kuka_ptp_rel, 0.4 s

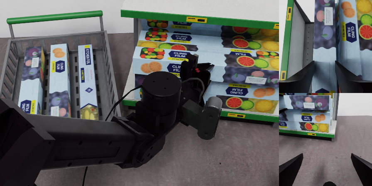R joints -3 5 0 -9 -2 0, 240 -314 111, 97 -4 -26, -4 -100 -1, 92. L joints -48 129 85 42 -4 90, 444 -165 177, 72 -70 -3, -4 1 -100, 37. Camera -48 18 617, 71 -6 -70, -8 -100 0

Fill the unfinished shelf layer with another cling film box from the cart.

L: PTP_REL {A1 0.15, A2 0.65, A3 0.65, A4 0.01, A5 0.14, A6 0.00}
L: GRIP(0.0)
